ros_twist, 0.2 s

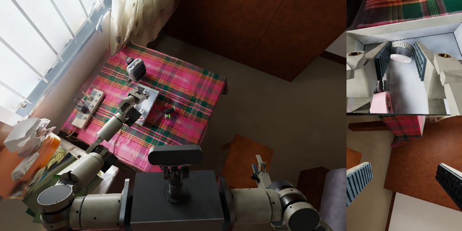R 212 -448 96, 92 0 -39, 39 1 92, 76. L 678 163 27, 61 -29 -74, -53 -84 -11, 29. Camera 44 17 1248, 36 -2 -93, -4 -100 1

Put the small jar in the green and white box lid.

right_twist: {linear: {x: 0.000, y: 0.000, z: 0.000}, angular: {x: 0.00, y: 0.00, z: 0.00}}
right_gripper: {position: 0.076}
left_twist: {linear: {x: 0.000, y: 0.001, z: -0.005}, angular: {x: 0.00, y: 0.00, z: 0.00}}
left_gripper: {position: 0.050}
